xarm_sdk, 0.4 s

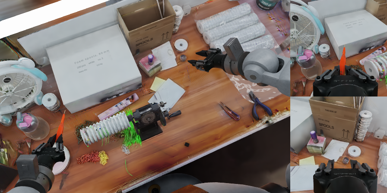R 497 -307 106, 65 26 -71, 38 -93 0, 44. L 396 240 163, 66 -28 -70, -39 -92 0, 15. Camera 118 60 1018, 32 -14 -94, -40 -92 0
right.set_servo_cartesian([497.1, -306.9, 105.8, 179.7, -44.7, 22.4])
right.set_gripper_position(369)
left.set_servo_cartesian([395.7, 240.0, 163.4, -179.7, -45.9, -23.4])
left.set_gripper_position(122)

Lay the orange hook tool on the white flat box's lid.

right.set_servo_cartesian([497.0, -306.8, 105.8, 179.6, -44.7, 22.5])
right.set_gripper_position(377)
left.set_servo_cartesian([457.1, 213.6, 173.7, -180.1, -46.2, -18.0])
left.set_gripper_position(0)
